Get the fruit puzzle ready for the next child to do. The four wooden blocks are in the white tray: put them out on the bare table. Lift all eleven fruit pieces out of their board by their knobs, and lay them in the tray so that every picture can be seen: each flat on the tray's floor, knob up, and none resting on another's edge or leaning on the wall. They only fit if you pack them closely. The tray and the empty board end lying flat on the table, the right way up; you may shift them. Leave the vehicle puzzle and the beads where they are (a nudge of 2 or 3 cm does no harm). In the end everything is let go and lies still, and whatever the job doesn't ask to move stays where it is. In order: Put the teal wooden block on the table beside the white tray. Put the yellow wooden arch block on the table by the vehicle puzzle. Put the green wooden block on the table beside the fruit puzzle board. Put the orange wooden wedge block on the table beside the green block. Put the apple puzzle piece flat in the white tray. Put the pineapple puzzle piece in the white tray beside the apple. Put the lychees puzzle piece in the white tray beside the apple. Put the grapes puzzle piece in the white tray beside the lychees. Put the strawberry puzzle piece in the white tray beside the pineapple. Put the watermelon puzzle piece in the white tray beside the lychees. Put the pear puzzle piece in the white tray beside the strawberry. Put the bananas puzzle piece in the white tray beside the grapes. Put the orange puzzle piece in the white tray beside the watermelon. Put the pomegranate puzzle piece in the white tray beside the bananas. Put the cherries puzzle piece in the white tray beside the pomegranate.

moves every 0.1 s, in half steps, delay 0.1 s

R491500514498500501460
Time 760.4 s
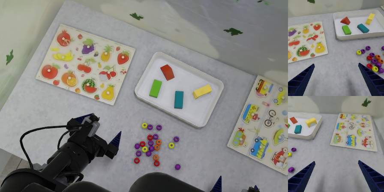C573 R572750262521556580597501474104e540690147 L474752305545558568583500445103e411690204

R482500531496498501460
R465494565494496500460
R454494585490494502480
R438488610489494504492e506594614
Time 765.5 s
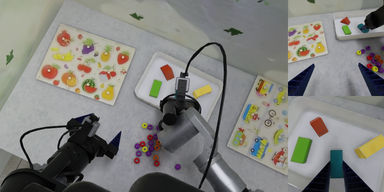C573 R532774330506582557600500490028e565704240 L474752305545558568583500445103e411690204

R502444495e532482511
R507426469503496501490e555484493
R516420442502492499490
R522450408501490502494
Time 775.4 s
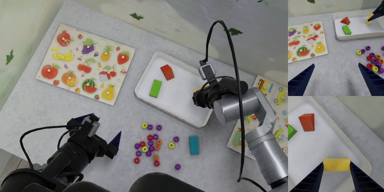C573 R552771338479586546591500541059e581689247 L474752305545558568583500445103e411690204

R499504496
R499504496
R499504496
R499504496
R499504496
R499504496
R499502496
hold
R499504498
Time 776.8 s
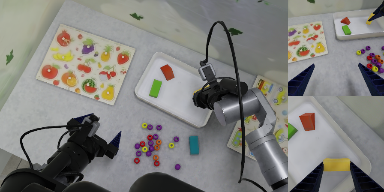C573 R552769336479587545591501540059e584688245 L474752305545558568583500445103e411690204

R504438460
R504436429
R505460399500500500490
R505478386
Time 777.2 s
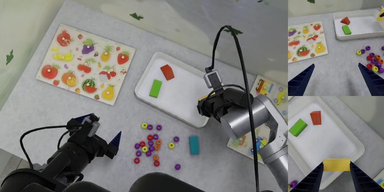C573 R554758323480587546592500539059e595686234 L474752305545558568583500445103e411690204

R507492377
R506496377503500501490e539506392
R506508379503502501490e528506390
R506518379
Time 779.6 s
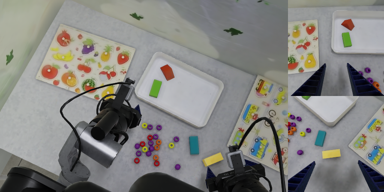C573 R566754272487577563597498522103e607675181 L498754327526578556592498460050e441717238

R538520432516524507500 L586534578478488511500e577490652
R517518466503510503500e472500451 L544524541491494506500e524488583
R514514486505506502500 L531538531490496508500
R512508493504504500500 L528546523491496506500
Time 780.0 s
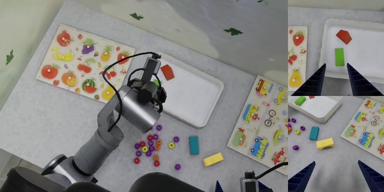C573 R571757263491570570599501512103e602671165 L510760338518586549594500466050e453717262

R507506495 L518544512e494492535
R504498505 L501528502e481496523
R503498503 L499508503
R503498503
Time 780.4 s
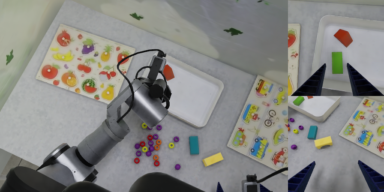C573 R572759262492571570599501511103e600671163 L512766340516587547595500467050e454716267

R501498504
R501498504
R503498503
R503498503
R503498503
R503498503
R503498503
R503498503
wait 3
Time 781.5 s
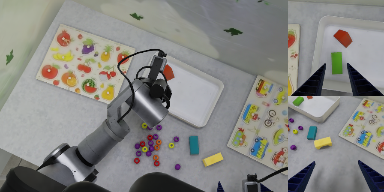C573 R572758262492571570599501511103e600671163 L513766340517586547594500467050e454716267

hold
L500514500
L503530501500496500500
L499540498
L499540496e475494525
L495530498e466492535
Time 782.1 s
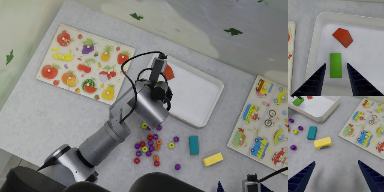C573 R572758262492571570599501511103e600671163 L514773340517587547595498469050e454716267

L494518502
L502508499500502500466
L498502501498500501466e484492524
L496500501500500500480e485492523
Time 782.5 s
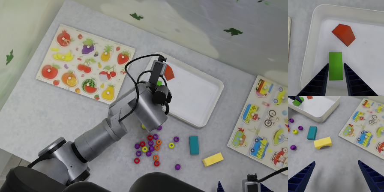C573 R572758262492571570599501511103e600671163 L514775340517587547595499469029e450715271

L497498503501500502489
L500500500500500500489
L500500500500500500489
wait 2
L498494501
L498488501
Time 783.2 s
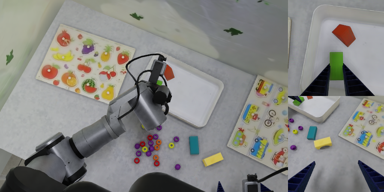C573 R572758262492571570599501511103e600671163 L513775340516587547595500468029e448714274

L496462500
L492440497e481486529
L471424475502494499490e461490520
L447418452503490501490
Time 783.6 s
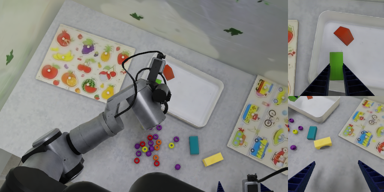C573 R572758262492571570599501511103e600671163 L510764337515587547595500470029e444714274

L426456426502488499490
L409494416501486497490
L425548429498488501490
L451578453500492500490
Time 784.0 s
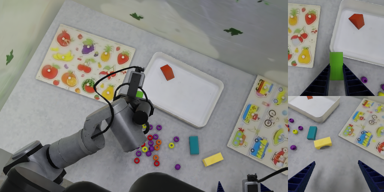C573 R572758262492571570599501511103e600671163 L494762323511587549598500479029e432715266

L472574472
L484556487
L496530500
L496518500
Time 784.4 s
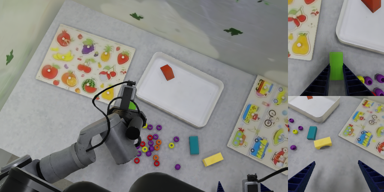C573 R572758262492571570599501511103e600671163 L491774319510587549598500480029e427715259

L498508501500498500516
L498504501500498500516
L500500500500500500511
hold
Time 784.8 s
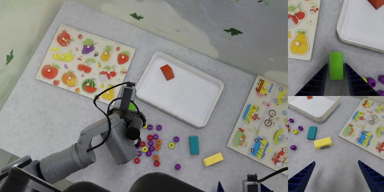C573 R572758262492571570599501511103e600671163 L491775319510587549598500481043e427715258

hold
hold
L501482504
L504464505500498500500
L525444531500486496507
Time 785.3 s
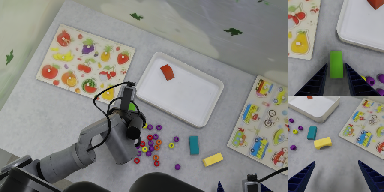C573 R572758262492571570599501511103e600671163 L491772319509587548598500481043e430716261

L545434549499478492507
L568448579498468490500
L580472595496460489500
L584488600494458490500
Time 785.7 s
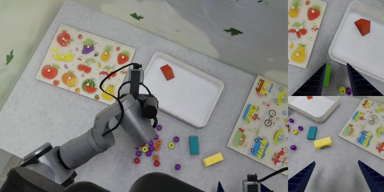C573 R572758262492571570599501511103e600671163 L504762334505588548600493503049e446714271

L582498599494458491500e608446589
L574506589494464491500e587436584
L561510579496470495500
L539516551497478497500
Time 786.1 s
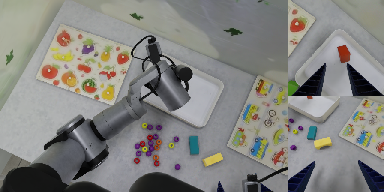C573 R572758262492571570599501511103e600671163 L520763352498589545594487530049e466705285

L522518530497488499500
L505512513497494499500e508480520
L501502504e495490515
L498500505
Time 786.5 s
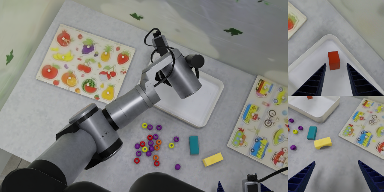C573 R572758262492571570599501511103e600671163 L523765356497590543592486536049e472699289

L502500499
hold
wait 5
L500514500
L501526497
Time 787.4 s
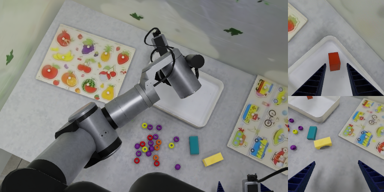C573 R572758262492571570599501511103e600671163 L523766356497590543592486536049e472698289

L499534498
L498534501e495492510
L496524501e493490516
L494512507
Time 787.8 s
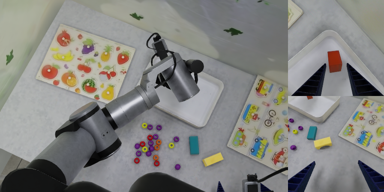C573 R572758262492571570599501511103e600671163 L523772355497590543592486536049e472698290

L499506503503500501468
L499500503502498499468
L501500502500500500480e494492513
L501498502500500500486e496490512
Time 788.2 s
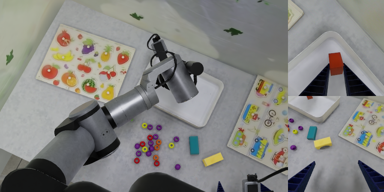C573 R572758262492571570599501511103e600671163 L523773355497590543592486536032e472698291

L498498505501500502486
L499500503500500500486
hold
hold
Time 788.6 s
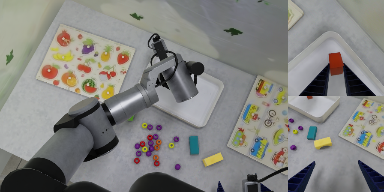C573 R572758262492571570599501511103e600671163 L523773355496590543592486536032e471697292

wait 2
L501492502
L499486503
L499468503
L498450501
L473446476501506502490e445506518
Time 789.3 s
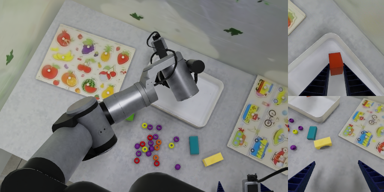C573 R572758262492571570599501511103e600671163 L523767355496590543592487536032e467697293

L447450452501512504490e411520514
L424474431500520506490
L421490419500522504490
L411500415498522507490
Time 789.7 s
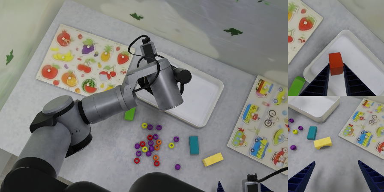C573 R572758262492571570599501511103e600671163 L508760343498590544596490526032e449701292

L412500414498522507490
L412500414498520507490
L412502412498522507490
L411512415498522507490
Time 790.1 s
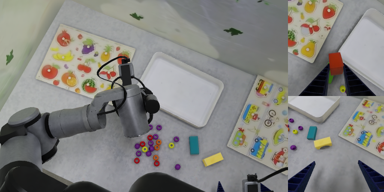C573 R572758262492571570599501511103e600671163 L489760325500590543599495510032e427704285

L411520417498520507490
L430534431498516505490
L446546446500514504490
L469546469499508503490
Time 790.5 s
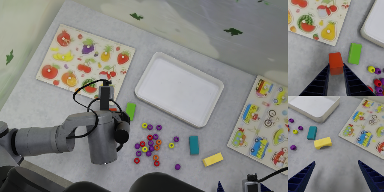C573 R572758262492571570599501511103e600671163 L474767312502590543600499498032e411701277

L485540482
L491524499
L496516500
L499508503503500501514
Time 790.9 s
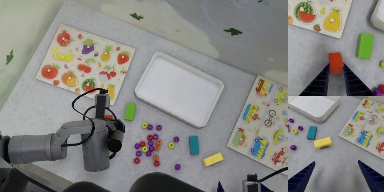C573 R572758262492571570599501511103e600671163 L472773310502591542600500497032e408701274

L500506500501500502513
L500504500500500500509
hold
hold
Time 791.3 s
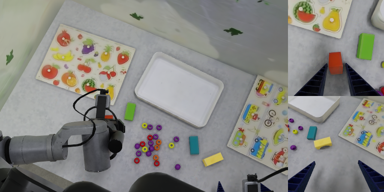C573 R572758262492571570599501511103e600671163 L473773310502591542600500496043e408701274

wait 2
L498484501
L496466501
L480448521502502499482
L460438540504502499482
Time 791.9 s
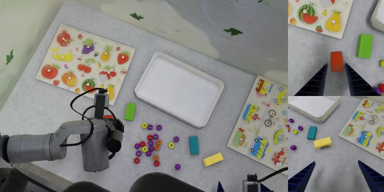C573 R572758262492571570599501511103e600671163 L470768311502591542600500496036e404696275

L433456565508504499490
L415478579510506498500
L397492583509504501500
L396498586509504501500
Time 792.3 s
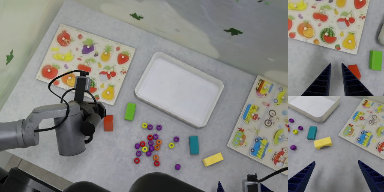C573 R572758262492571570599501511103e600671163 L454761326505588547600499491026e392681276

L396500586509506501500e460428481
L396500584509506501500e472440483
L396506584509502501500
L396512586509502501500
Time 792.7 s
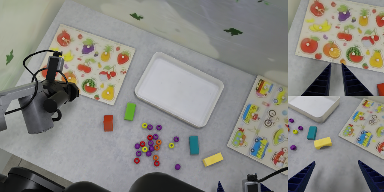C573 R572758262492571570599501511103e600671163 L434762344508585553599499486026e385668274

L409526574509502501500
L423538560507502502500
L457544532
L477538518
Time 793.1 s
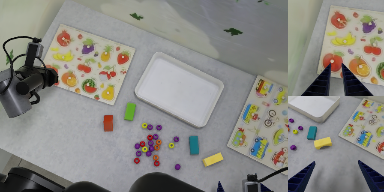C573 R572758262492571570599501511103e600671163 L419768356509582556599500484026e386666275

L495522504
L498506501
hold
hold
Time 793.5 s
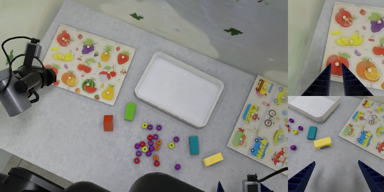C573 R572758262492571570599501511103e600671163 L418771356509582556599500484026e387670275

L503508501
L503518501
L502516499
L500510500
hold
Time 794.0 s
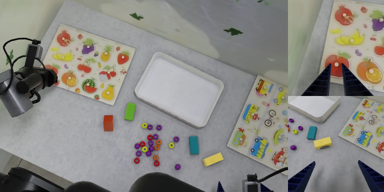C573 R572758262492571570599501511103e600671163 L418774356509582556599500484026e387671275

hold
L500498500500502500474
L500498500500502500474
L500500500500500500488
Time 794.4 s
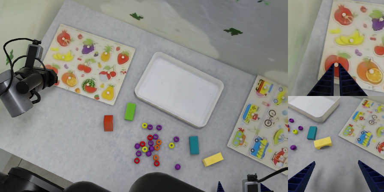C573 R572758262492571570599501511103e600671163 L418774357510582556599500483007e387671275

L500500500500500500493
L500500500500500500493
L500500500500500500493
L500492500
L500484500
L508466499
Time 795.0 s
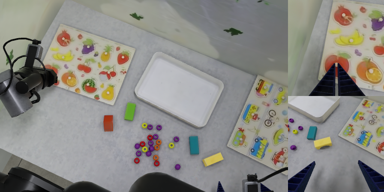C573 R572758262492571570599501511103e600671163 L419773357510582556599500483007e387670275

L518452497500502500493
L561452496500510500493
L593460491500516500493
L621472491501520497493
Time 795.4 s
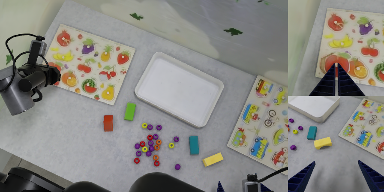C573 R572758262492571570599501511103e600671163 L429764356513582556597500478007e387667277

L627488489500522500493
L633496489500522500493
L632496491501522497493e542564524
L633498489499522498493e550564523
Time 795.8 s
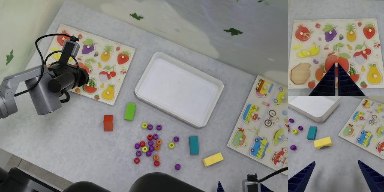C573 R572758262492571570599501511103e600671163 L456762353521582553593500462007e394676283

L629498490500522500493
L632496491502522499493
L627498491500520500493
L627498491500522500493
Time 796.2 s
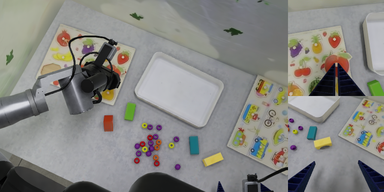C573 R572758262492571570599501511103e600671163 L483762351529582549586500448007e407687289

L626498491500522500493
L623500490500520500493
L626498491500520500493e592532522
L626498491500520500493e597528518
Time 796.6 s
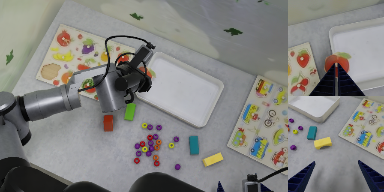C573 R572758262492571570599501511103e600671163 L510762348537582543576500435007e425693295

L624500492500520500493
L622504493500520500493
L625504490500520500493
L605518493500516500493
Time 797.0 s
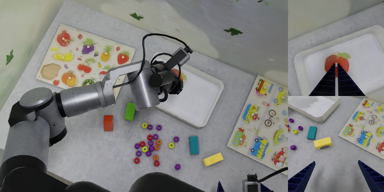C573 R572758262492571570599501511103e600671163 L536763346544582537565500424007e445696298

L586530494500514500493
L544538498499508503493
L522536500
L503524503
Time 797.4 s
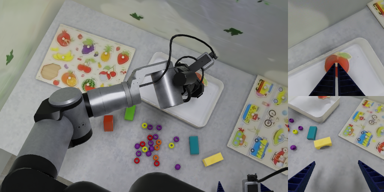C573 R572758262492571570599501511103e600671163 L549769346546582534560500420007e458696298

L500506500
hold
hold
L498512501
L497524499
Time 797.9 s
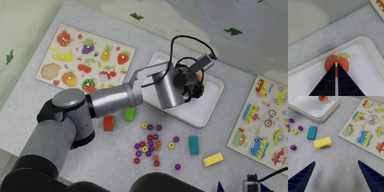C573 R572758262492571570599501511103e600671163 L549771346546582534560500420007e460696297

L497526497
L497518499
L500508500
L499504498
